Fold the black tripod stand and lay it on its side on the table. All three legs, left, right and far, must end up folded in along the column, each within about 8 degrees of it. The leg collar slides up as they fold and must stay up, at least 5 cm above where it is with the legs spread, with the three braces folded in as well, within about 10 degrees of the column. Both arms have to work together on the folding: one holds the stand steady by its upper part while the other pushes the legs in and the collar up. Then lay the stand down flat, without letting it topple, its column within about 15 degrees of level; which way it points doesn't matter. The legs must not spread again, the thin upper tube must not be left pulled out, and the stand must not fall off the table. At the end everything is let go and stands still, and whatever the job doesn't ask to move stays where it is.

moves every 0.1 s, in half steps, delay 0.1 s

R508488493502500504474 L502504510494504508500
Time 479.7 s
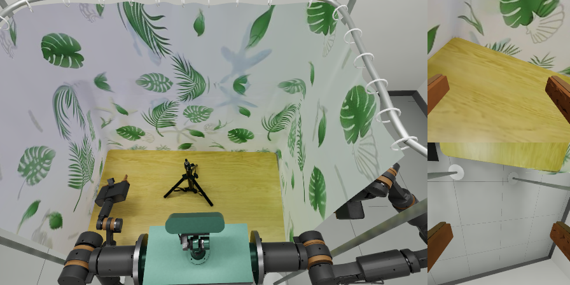C556 R610729333502596527494473596072e669700290 L377795391497535594595472514072e387822267

R517476485502498510474 L505512517487510516500
R527456476511496519482 L510510529481516526500
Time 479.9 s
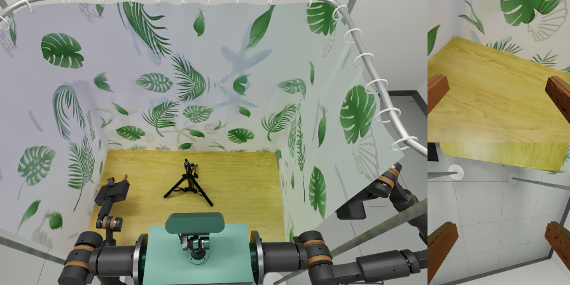C556 R612727332499596528494472596053e670703289 L377796392497539592597478512072e383823272

R535440466514496524493 L515514535475522537500
R540424450519496534500 L523500539474526535500
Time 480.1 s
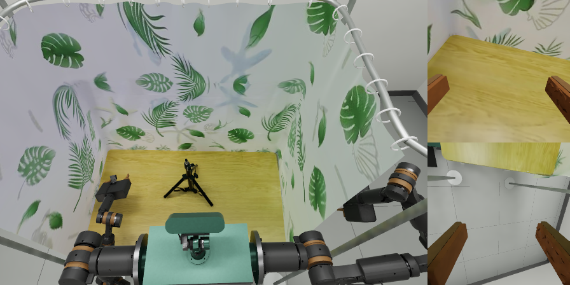C556 R615722330493595532495468595049e672706287 L378797395499546589599488508072e378822279

R545414438524494537500 L526494534471524533500
R539412429528494538500 L541476528470524527500
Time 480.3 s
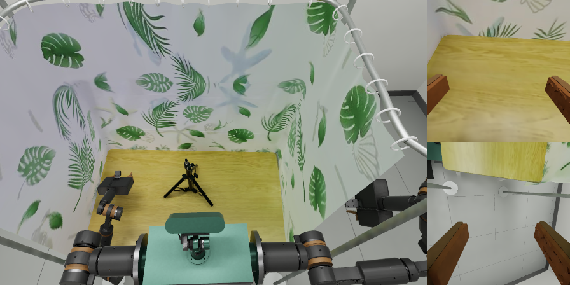C556 R620711323477589540499458591048e673713283 L382798399501558582600504497072e369819298

R532414423529494537500 L556464523470526522500
R522418415532494534500 L574444514470530515500
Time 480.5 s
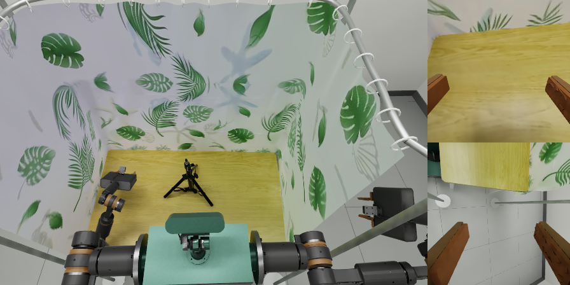C556 R623704317468582547503451587047e674715282 L387796401503565576599509489072e367815310

R515422409533494532500 L590434503471534507500
R502430402531498528500 L593426496478540495500
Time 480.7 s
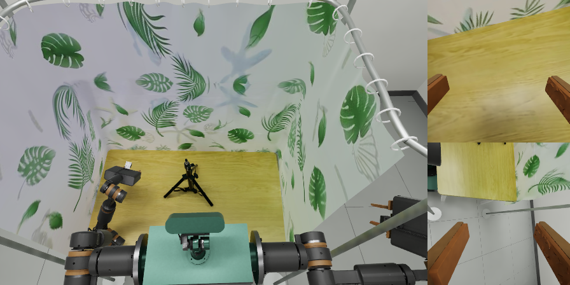C556 R625693306454568557509440579047e674716280 L398789401510576564595511472072e371806331

R491436397531502525500 L593428487482542488500
R478446394529506518500 L583436483491542482500
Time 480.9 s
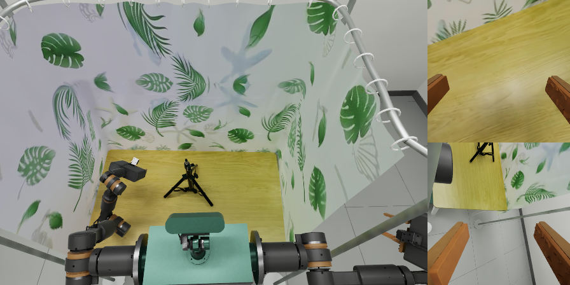C556 R624686295449556565517433572047e673714278 L408781399523580555590505456072e377798341

R469454392526510516500 L580442480499544476500
R452466397522518510500 L573454477503542474500
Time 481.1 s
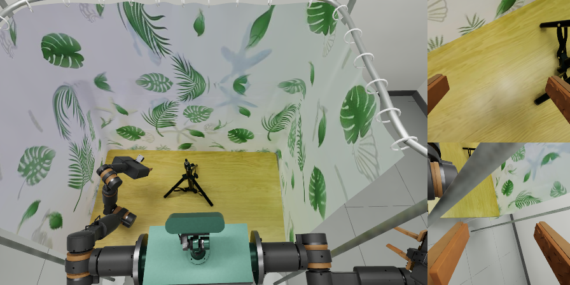C556 R621680284448547572525428565047e671709273 L417775397539578550581498441072e383795346

R438476401519524508500 L571458475507540472500
R415486426514530509500 L569466476511538470500
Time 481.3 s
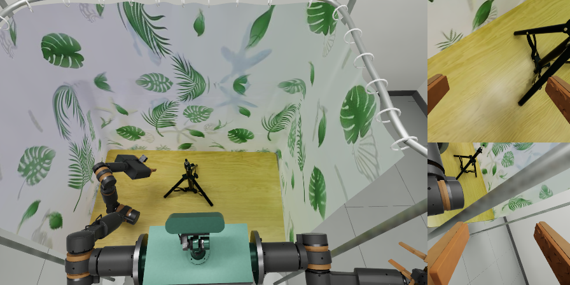C556 R616678276451541577531426559047e669704269 L423771395550574546572494431072e385794346

R398494451508536509500 L566472476515536469500
R391506489502538510500 L567478474518534468500
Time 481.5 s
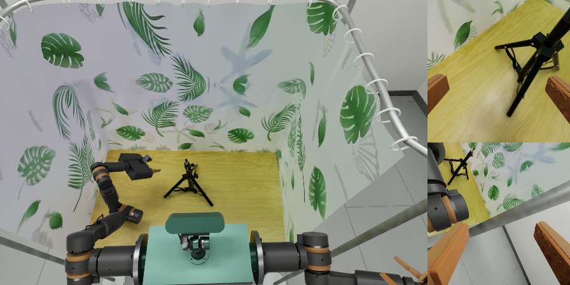C556 R604676268462535586544426550047e663695260 L433766392567562540557491419072e389796344

R387512516498536512500 L567480474520532470500
R395516538495534516500 L562484478520526472500
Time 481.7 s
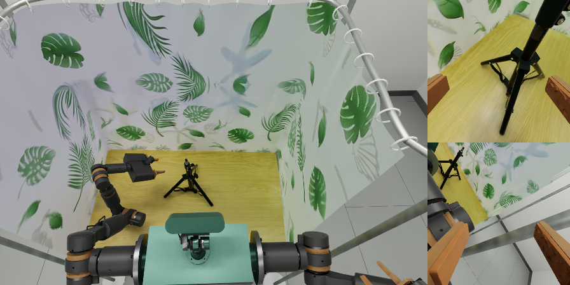C556 R591676269471533590555428544047e657689253 L440763389579550536545493411072e393800340

R399520552492532519500 L556486478519522474500
R404524561490528522500 L548492479516518477500
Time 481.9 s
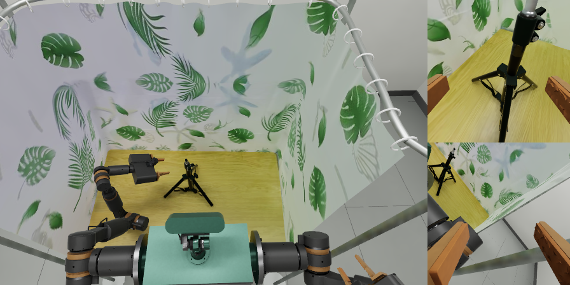C556 R582678274477533591563433540047e653686250 L445761388584542534539495408072e395802337

R409528568489524527500 L541496484514514480500
R414530572486522530500 L530500488509510486500
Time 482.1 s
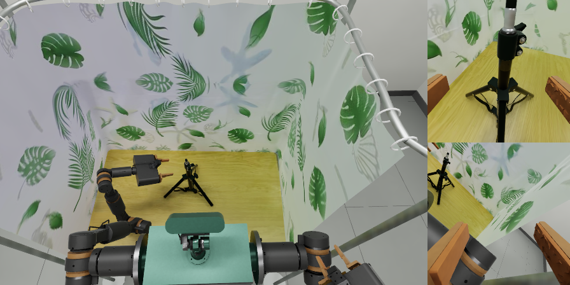C556 R569680282483535592575444535047e647680246 L451759385590531530531500405072e399805332

R417532574485520531500 L520500491505506491500
R421534578481518536500 L509502495501504496500
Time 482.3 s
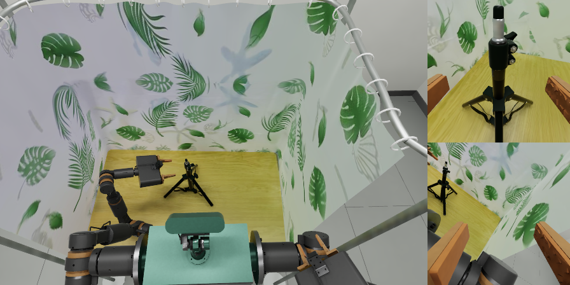C556 R562683288484537592582453533047e643677245 L453758385592528529530502405072e401806330

R423536579479516539500 L501506498
R427538580477514541500 L500506500
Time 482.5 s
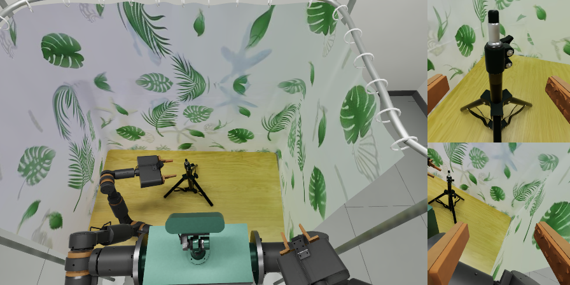C556 R553686297484541590590468531047e638673244 L454758384592526528528502404072e402807330

R433538580478514544500 L500506500
R438536583479512545500 L498504499
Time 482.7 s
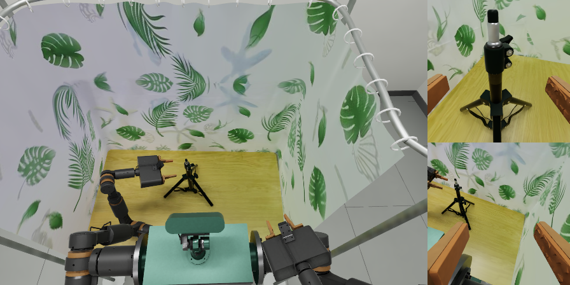C556 R543690307479546586596492528047e633668246 L454758384592526528528502404072e402807330

R439536585479512545500 L497504500
R441540589479512545500
